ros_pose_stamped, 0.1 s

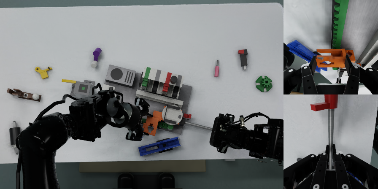R 307 -233 44, 23 21 -95, -95 25 -17, 10. L 328 5 57, -12 -48 -87, 97 -25 1, 62. Camera 186 27 1243, 21 0 -98, -1 -100 0
right_pose: {position: {x: 0.3068, y: -0.2328, z: 0.0437}, orientation: {x: -0.610, y: 0.776, z: 0.013, w: 0.156}}
right_gripper: {position: 0.0098}
left_pose: {position: {x: 0.3284, y: 0.0046, z: 0.0572}, orientation: {x: 0.765, y: 0.590, z: -0.201, w: 0.161}}
left_gripper: {position: 0.0619}

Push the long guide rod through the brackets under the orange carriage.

right_pose: {position: {x: 0.3104, y: -0.2181, z: 0.0427}, orientation: {x: -0.611, y: 0.776, z: 0.012, w: 0.155}}
right_gripper: {position: 0.0000}
left_pose: {position: {x: 0.3282, y: 0.0046, z: 0.0572}, orientation: {x: 0.765, y: 0.590, z: -0.201, w: 0.162}}
left_gripper: {position: 0.0214}
